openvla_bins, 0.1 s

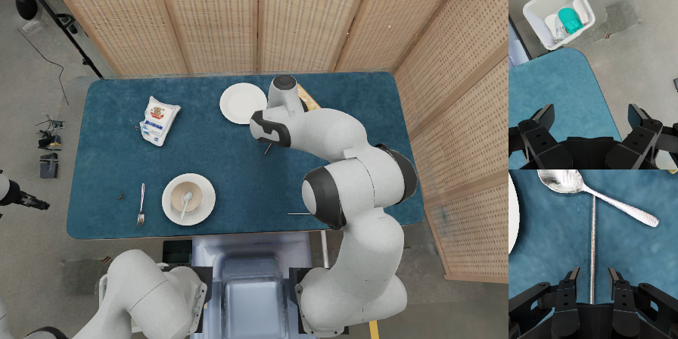R 84 -143 1158, -2 36 93, 87 47 -16, 32. L -709 104 922, -1 33 94, -94 -32 10, 85. Camera 1107, 1 -32 -95

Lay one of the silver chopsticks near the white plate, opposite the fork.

129 128 130 129 129 129 96 128 128 128 128 128 128 255
